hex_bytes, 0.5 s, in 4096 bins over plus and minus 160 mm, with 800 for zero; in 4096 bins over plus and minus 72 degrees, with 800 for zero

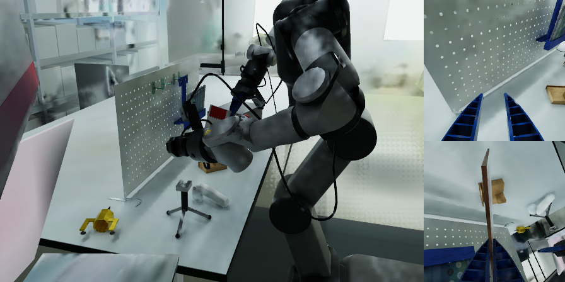R 73 385 1370, -46 75 -47, 47 -25 -85, 3. L -114 376 1018, -53 26 81, 83 0 55, 29. Camera 575, 0 34 94, 100 0 0

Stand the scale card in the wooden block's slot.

5BD825BC68FEA247C0FFF800800800800800800B5B
